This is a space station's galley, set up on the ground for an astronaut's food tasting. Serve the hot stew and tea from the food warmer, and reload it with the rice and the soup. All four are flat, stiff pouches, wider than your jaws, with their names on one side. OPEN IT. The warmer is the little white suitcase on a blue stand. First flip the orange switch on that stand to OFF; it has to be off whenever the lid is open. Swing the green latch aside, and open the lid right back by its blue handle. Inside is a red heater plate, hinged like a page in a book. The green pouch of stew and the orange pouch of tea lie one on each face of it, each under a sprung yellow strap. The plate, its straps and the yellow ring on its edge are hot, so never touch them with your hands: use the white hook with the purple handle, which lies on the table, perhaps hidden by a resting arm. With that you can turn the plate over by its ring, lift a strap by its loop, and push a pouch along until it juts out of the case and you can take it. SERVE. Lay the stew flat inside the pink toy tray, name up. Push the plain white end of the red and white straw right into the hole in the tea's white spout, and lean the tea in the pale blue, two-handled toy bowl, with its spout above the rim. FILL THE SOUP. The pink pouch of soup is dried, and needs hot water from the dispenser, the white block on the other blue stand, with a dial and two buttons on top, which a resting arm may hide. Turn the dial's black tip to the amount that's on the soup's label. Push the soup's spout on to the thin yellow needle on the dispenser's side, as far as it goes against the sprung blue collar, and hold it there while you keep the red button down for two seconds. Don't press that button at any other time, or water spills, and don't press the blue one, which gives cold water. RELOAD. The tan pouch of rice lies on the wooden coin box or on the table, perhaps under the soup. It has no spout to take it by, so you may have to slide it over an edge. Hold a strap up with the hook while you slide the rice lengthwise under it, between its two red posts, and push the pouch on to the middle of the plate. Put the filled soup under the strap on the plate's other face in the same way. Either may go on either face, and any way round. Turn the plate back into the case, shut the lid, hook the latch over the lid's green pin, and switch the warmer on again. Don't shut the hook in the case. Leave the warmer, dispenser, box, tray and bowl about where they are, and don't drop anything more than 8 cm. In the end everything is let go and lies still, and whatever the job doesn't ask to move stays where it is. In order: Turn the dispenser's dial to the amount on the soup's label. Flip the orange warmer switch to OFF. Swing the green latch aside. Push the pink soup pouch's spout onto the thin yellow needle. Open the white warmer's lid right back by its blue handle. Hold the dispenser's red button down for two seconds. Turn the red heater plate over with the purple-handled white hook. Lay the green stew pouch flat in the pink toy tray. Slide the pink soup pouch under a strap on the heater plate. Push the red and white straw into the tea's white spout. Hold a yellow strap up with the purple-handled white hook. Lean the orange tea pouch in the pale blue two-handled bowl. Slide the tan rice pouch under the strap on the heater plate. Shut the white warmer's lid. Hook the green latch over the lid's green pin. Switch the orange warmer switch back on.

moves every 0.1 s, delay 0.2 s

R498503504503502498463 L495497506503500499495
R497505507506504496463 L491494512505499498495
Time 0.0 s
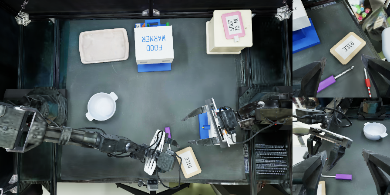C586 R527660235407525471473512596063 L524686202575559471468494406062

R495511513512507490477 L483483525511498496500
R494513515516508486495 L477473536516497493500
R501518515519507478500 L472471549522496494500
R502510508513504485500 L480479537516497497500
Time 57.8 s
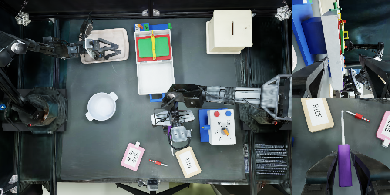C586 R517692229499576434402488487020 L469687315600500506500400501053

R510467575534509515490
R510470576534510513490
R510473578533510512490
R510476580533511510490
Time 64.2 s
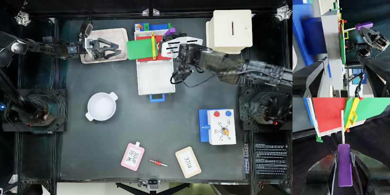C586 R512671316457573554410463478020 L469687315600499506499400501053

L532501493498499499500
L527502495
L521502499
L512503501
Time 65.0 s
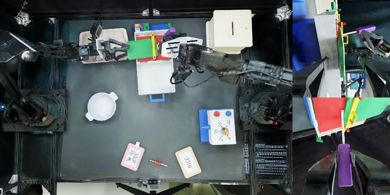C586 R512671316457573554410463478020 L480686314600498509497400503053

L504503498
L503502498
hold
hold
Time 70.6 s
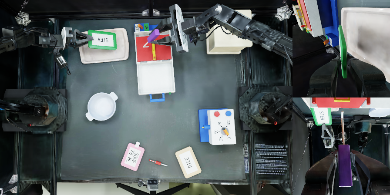C586 R501665311415551488516502401020 L438699321585551511449586495009

hold
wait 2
L500506499
L500511499
L499516499
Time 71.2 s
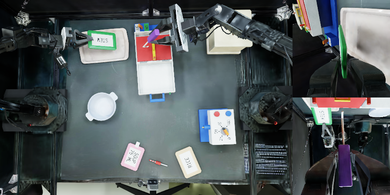C586 R501665311415551488516502401020 L438700320585551511450586493009

L499518498499500500492
L500514499
L500510500
L500505500
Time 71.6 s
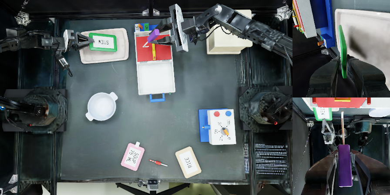C586 R501665311415551488516502401020 L438705320585551511450586492009

L500502499
hold
hold
L500501499501500501522
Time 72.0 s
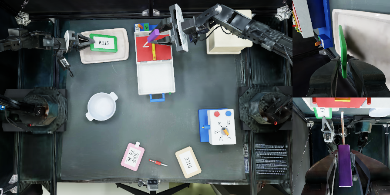C586 R501665311415551488516502401020 L438707320585551511450586491009

L500501499501500501522
L500500499501501500516
hold
hold
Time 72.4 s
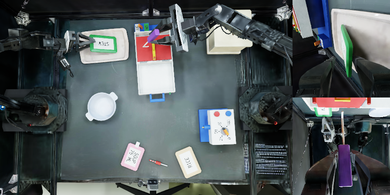C586 R501665311415551488516502401020 L438708320585551512449586492029

hold
hold
L501501500500500502534
L501502500500500505534
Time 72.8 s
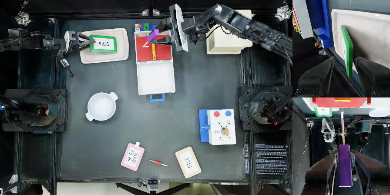C586 R501665311415551488516502401020 L438708320585551511449586492029

L500505500499500510521
L498507499499501514500
L495508500500501518500
L492509502501501521500
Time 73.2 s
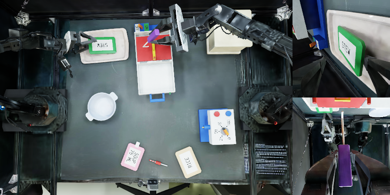C586 R501665311415551488516502401020 L437710319581558510443581489062

L490503503502502520500
L488497505502502517500
L487484505503502511500
L486473505504502506500
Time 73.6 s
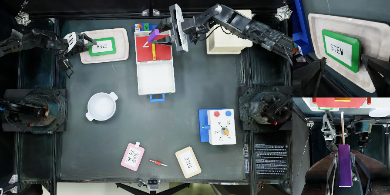C586 R501665311415551488516502401020 L432712318565575508426566486062

L490462501507500499500
L492457498509498494500
L500458488515496492500
L508462478520495491500
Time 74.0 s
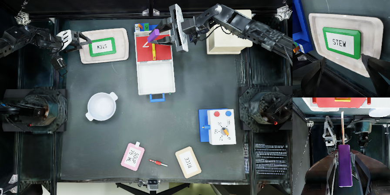C586 R501665311415551488516502401020 L428703317561578510422562490062

L518468469523496491500
L525471463524497491500
L527477460522500491472
L526481460519502492472
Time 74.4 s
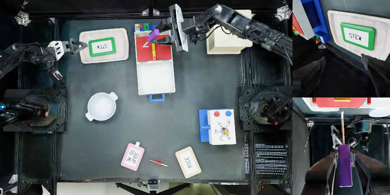C586 R501665311415551488516502401020 L432691309568567531429570504062

L524486463514503494483
L523488465510505496500
L522492466505506498500
L521495466503507500500
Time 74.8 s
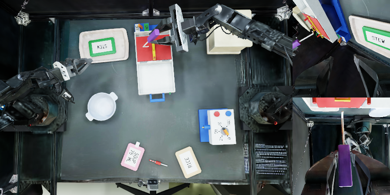C586 R501665311415551488516502401020 L441685295575551542436573524035

L522497465501507503500
L523499464499507506500
L523497469498506507500
L519497474496505509500
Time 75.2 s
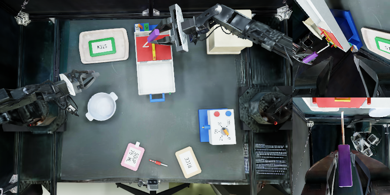C586 R501665311415551488516502401020 L448683283578550537438571533035

L522500469493504513500
L527507452487504522500
L532511436485507529500
L532515434482507534500
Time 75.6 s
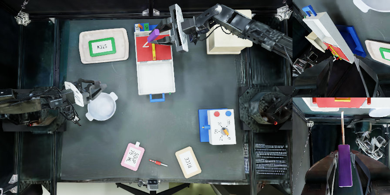C586 R501665311415551488516502401020 L454684272572563529431563535035

L532517437480505536500
L531519441477503535500
L530520442475504534500
L529521444472505532500
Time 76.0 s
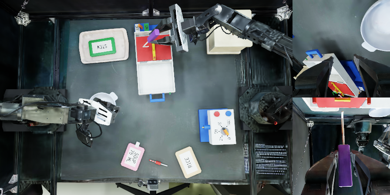C586 R501665311415551488516502401020 L463688250541591507413537531035

L528522447469505530500
L527523453467505527500
L525524456465505525500
L522523461467504521500
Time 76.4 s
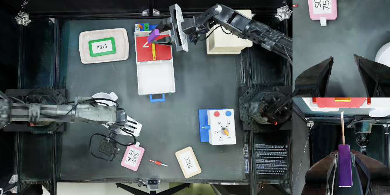C586 R501665311415551488516502401020 L472696231502596472405511530035

L521521466469504517500
L517514476477503511500
L512509484484502507500
L509500491491501502500
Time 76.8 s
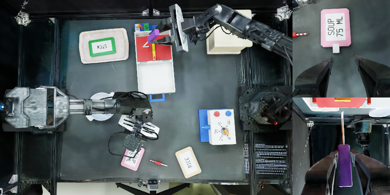C586 R501665311415551488516502401020 L479705219477576440406498534035

L506495496495501500500
L505493498497501498500
L504493500
L505493500
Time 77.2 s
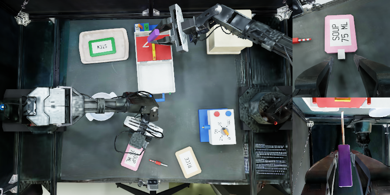C586 R501665311415551488516502401020 L480707216472569433406496535035

L505493500
L503494500
L502496500
L501497500
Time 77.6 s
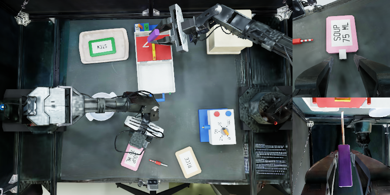C586 R501665311415551488516502401020 L481706216473568432407498536035

L501498500
L501498500
L501498500
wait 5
L498509498501499501495
L496518495
L494523493
L491527491501500503500
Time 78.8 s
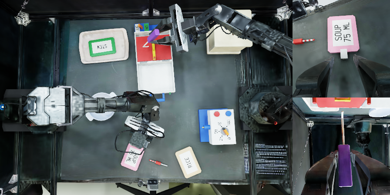C586 R501665311415551488516502401020 L482706216474569432406499535032

L491524491501501503500
L491520492501501503500
L491515494501501503500
L491511495500501503500
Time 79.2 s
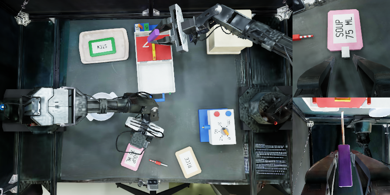C586 R501665311415551488516502401020 L482712215475569432406500534031

L492510495500501503500
L492509495500501503500
L492509495500501503500
L492509495500501503500
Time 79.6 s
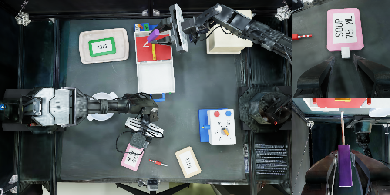C586 R501665311415551488516502401020 L482713215476570432406500534031

L494506496
L496504497
L498502499
hold
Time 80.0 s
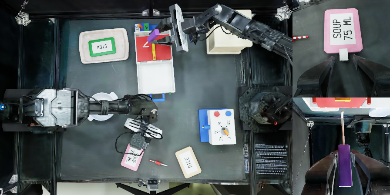C586 R501665311415551488516502401021 L480715214474569433406498534031

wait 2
L500500500500500500494
L499500499500500500494
L500500499500500500472
L500500499500500500475
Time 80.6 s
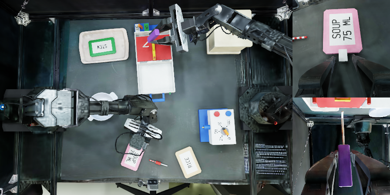C586 R501665311415551488516502401021 L480715214473569433406497534027

L500500499500500500486
L500500499500500500486
L500500500500500500486
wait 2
L500495500
L500490500
L500481500
L502472500
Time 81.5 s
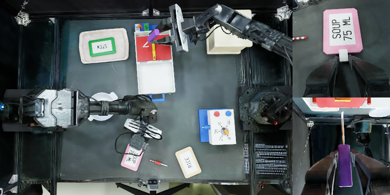C586 R501665311415551488516503401021 L480715213473569433406497534015

L503470500
L504474500
L504482500
L505487501
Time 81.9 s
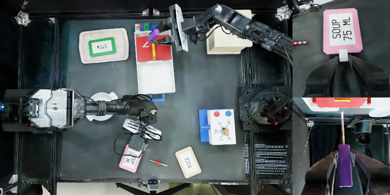C586 R501665311415550488516503401021 L479709213471568432406495535015

L505490501
L505490501
L505490501
L505490501
L505492501
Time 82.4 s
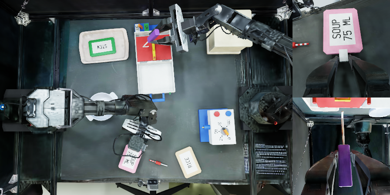C586 R501665311415550488516503401021 L479708213471568432406495535015

L503495501
L501498501
hold
hold
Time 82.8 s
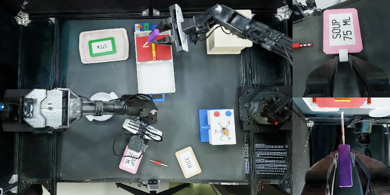C586 R501665311415550488516503401021 L480706213473569433406497535015

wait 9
L499495505501497500490
L497491511501494500490
L495481526502485499490
L492476540503477500490
L492469554503469499490
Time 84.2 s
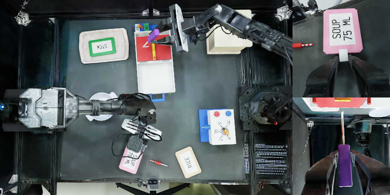C586 R501665311415550488516503401021 L479703215476570432405498531015

L490468562503465498490
L488470566503462498490
L487474567502461498490
L485478568502460498490
